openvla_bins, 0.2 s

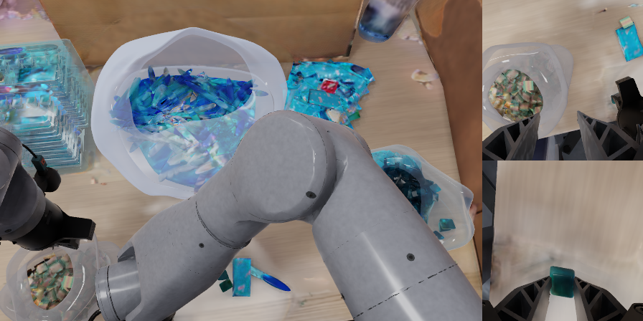R -143 293 785, 0 47 88, -29 -85 45, 15. L -270 134 631, 0 46 89, 100 7 -4, 30. Camera 843, 0 -47 -88

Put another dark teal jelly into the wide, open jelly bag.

128 127 126 128 128 128 42 128 128 128 128 128 128 94
